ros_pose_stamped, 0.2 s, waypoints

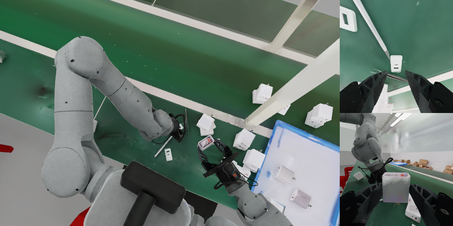R 264 -86 170, 49 87 -7, 87 -50 0, 55. L 316 49 26, 35 -22 -91, 55 84 1, 40. Camera 79 -28 1014, 26 14 -95, 46 -89 0
right_pose: {position: {x: 0.2640, y: -0.0862, z: 0.1704}, orientation: {x: -0.632, y: -0.368, z: -0.591, w: 0.342}}
right_gripper: {position: 0.0552}
left_pose: {position: {x: 0.3163, y: 0.0488, z: 0.0260}, orientation: {x: 0.279, y: 0.936, z: -0.058, w: 0.205}}
left_gripper: {position: 0.0404}

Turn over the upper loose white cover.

right_pose: {position: {x: 0.2639, y: -0.0861, z: 0.1704}, orientation: {x: -0.632, y: -0.368, z: -0.591, w: 0.342}}
right_gripper: {position: 0.0150}
left_pose: {position: {x: 0.3060, y: 0.0537, z: 0.0218}, orientation: {x: 0.272, y: 0.917, z: -0.085, w: 0.280}}
left_gripper: {position: 0.0399}
